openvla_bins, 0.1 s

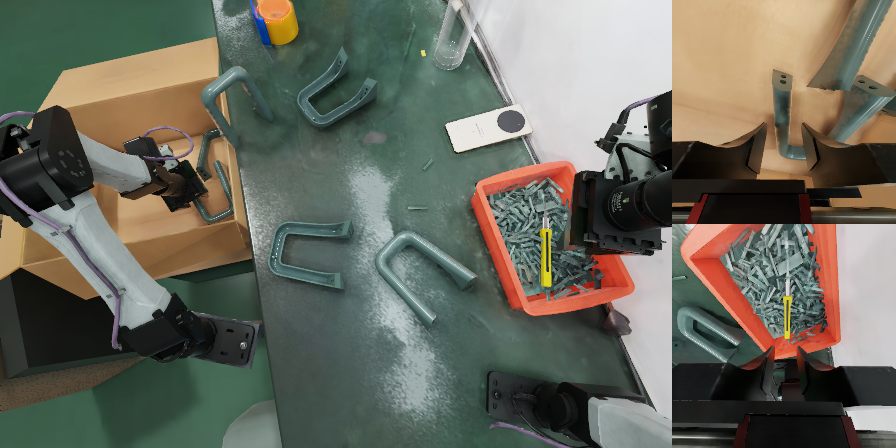R 359 29 457, 12 14 98, 98 15 -14, 35. L -399 -74 872, -10 -6 99, 86 -50 5, 55. Camera 610, -8 -29 -95

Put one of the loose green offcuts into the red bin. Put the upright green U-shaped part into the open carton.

128 128 128 128 128 128 102 128 128 128 128 128 128 162
